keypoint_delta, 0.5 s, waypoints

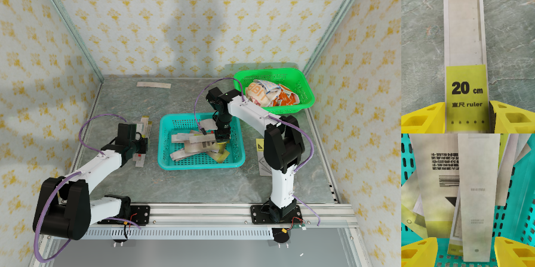R 85 777 438, -9 100 -3, -13 1 99, 50. L -271 802 411, 0 80 60, 100 3 -4, 34. Camera 855, 0 87 50, 100 0 0

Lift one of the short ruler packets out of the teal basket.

R498527506506501511506498502 L499522496501503495512506496
